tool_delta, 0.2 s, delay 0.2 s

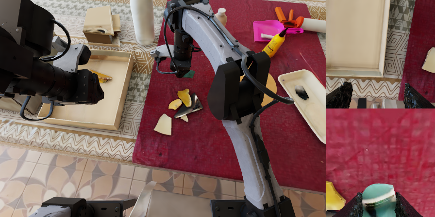R 62 512 404, 1 100 -2, 17 2 99, 33. L -182 366 218, 17 93 32, 99 -16 -5, 53. Camera 552, 0 90 44, 100 0 0

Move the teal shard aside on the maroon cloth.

R501505517498501500496 L500500500500500500501
